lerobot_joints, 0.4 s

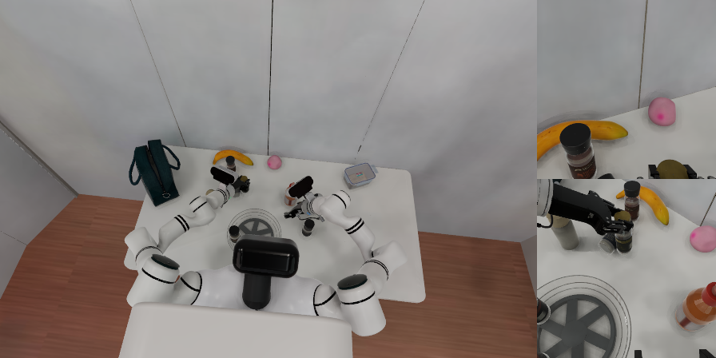R joints 37 98 -106 -101 -131 -84 182, 383 -96 161, 32 33 -89, 71 -70 0, 64. L joints -29 -102 121 79 161 33 -211, 514 115 119, 73 -32 -61, -39 -92 1, 29. Camera -153 -22 1312, 50 3 -87, 9 -100 2
{"right_j1.pos": 37.5, "right_j2.pos": 98.0, "right_j3.pos": -105.9, "right_j4.pos": -101.1, "right_j5.pos": -131.3, "right_j6.pos": -84.3, "right_j7.pos": 182.3, "right_grip.pos": 99, "left_j1.pos": -28.9, "left_j2.pos": -102.1, "left_j3.pos": 121.1, "left_j4.pos": 79.2, "left_j5.pos": 161.2, "left_j6.pos": 32.6, "left_j7.pos": -210.7, "left_grip.pos": 46}

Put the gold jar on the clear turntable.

{"right_j1.pos": 37.5, "right_j2.pos": 98.0, "right_j3.pos": -105.9, "right_j4.pos": -101.1, "right_j5.pos": -131.3, "right_j6.pos": -84.3, "right_j7.pos": 182.3, "right_grip.pos": 100, "left_j1.pos": -29.5, "left_j2.pos": -86.0, "left_j3.pos": 127.8, "left_j4.pos": 95.5, "left_j5.pos": 138.8, "left_j6.pos": 31.5, "left_j7.pos": -197.6, "left_grip.pos": 0}
